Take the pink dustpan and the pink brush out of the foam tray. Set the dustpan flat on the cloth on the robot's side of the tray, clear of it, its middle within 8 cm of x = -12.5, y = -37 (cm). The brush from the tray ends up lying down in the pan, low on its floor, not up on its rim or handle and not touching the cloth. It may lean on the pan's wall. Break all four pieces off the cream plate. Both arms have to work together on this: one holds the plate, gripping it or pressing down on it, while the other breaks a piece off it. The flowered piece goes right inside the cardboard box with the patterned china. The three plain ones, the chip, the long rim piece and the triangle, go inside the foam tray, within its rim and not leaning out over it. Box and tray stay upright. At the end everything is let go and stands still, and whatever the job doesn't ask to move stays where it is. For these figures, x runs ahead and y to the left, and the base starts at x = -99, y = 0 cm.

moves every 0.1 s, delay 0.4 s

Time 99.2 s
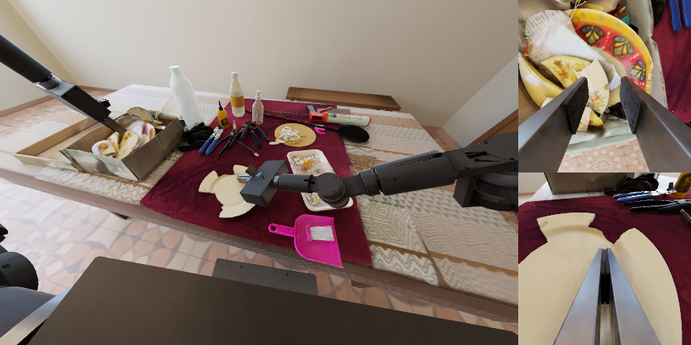C549 R478602335425549544551500586000e597535293 L374569362514595527588500453024e347527284 E509549

L550500462
L549503464e507483498
L550506463e511480500
L549510463498504502500
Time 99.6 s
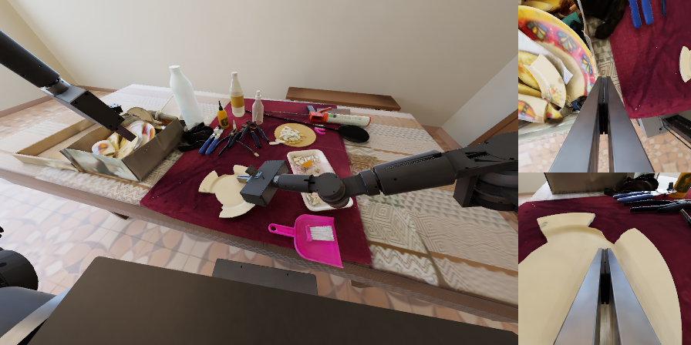C549 R478602335425549544551500586000e597535293 L398568344514595527588500453000e347524281 E509549

L548514463496507504500
L547519464494509505500
L547522465494510506500
L546525464494510506500
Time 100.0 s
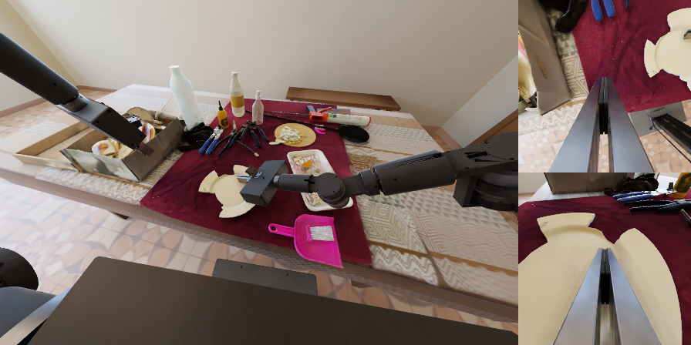C549 R478602335425549544551500586000e597535293 L420571329514596525587500451000e352517283 E509549

L546527464493511506500
L545526465493510505500
L545526465493510505500
L546527464493510506500e563498517
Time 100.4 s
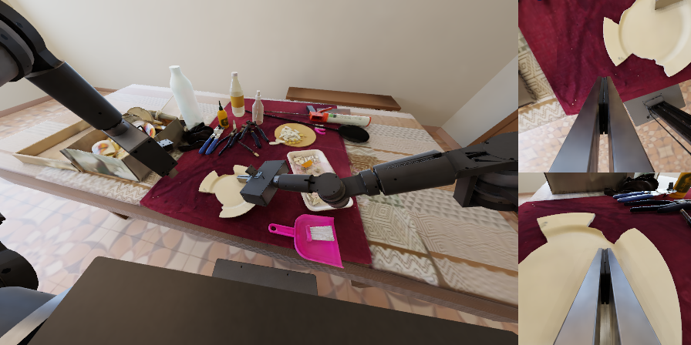C549 R478602335425549544551500586000e597535293 L440580314509598515580502440000e368508290 E509549

L545527465494510506500
L526516479496506503500
L506504494
hold
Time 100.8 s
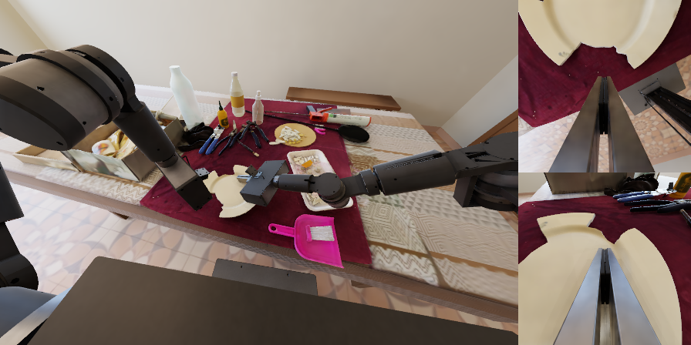C549 R478602335425549544551500586000e597535293 L457590301504600505571501430000e387504296 E509549

hold
hold
hold
L500510502
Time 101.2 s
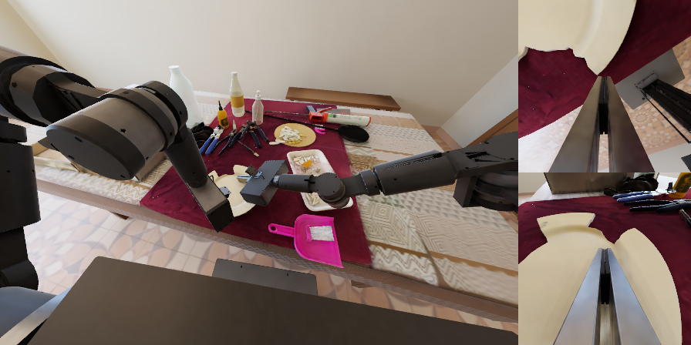C549 R483606334426549545552500585000e602539292 L472599294500600500565500424000e407509300 E509549

L501521503
L500517501
L500510500
L500507499
L500506498
L500506498
L500506497
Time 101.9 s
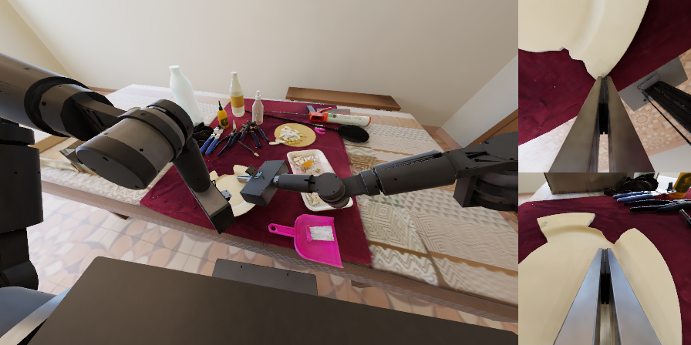C549 R483606334426549545552500585000e602539292 L472605295500600500565500424000e407510301 E509549

L500503498
hold
R503501501 L500490501500501500540
R506501502 L501480501500500500540
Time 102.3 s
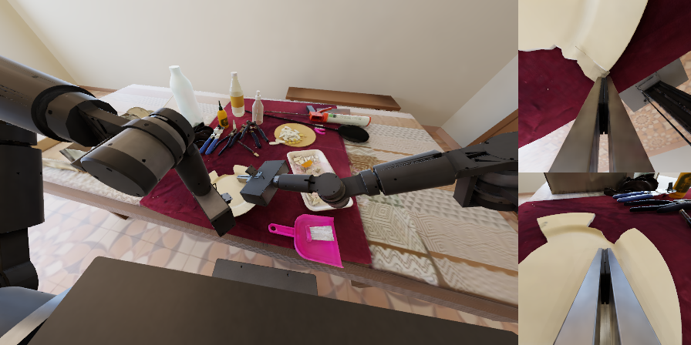C549 R483606334426549545552500585000e602539292 L472607294500600500565500424000e408511302 E509549

R505502501 L501484502500486500521
R502502501 L501492502500474500500
L502496502500471500500
L502496503500470500500
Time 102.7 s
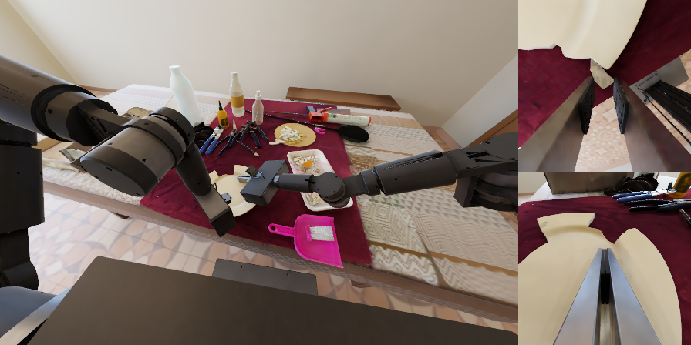C549 R479602335425549544551500586000e597536293 L467600294500600500566500425040e403506300 E509549

L502497503500470501500
L503497503500470501500
L502498502500483500500
L500499501501497500500
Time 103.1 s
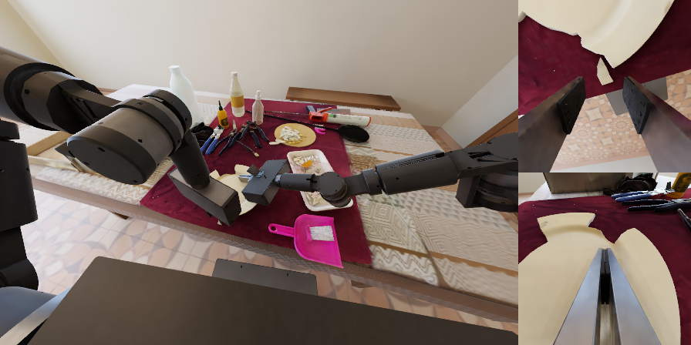C549 R479602335425549544551500586000e598536293 L468598295500600500591500459040e403502297 E509549

hold
Le498503503
Le498503504
hold
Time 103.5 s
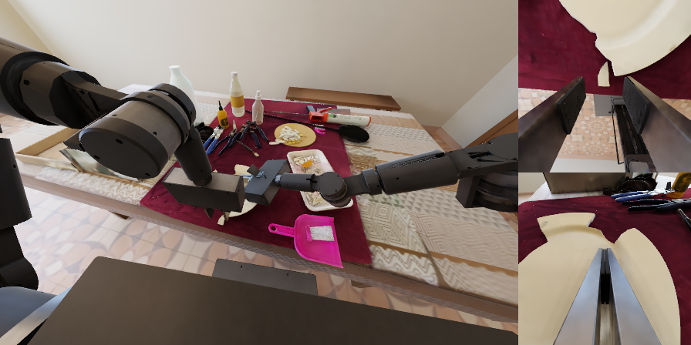C549 R479603335425549544551500586000e598536293 L468597296500600500599500484040e405499294 E509549

hold
hold
R507492506 L499507496500503500484
R513482513 L497514491500506500484
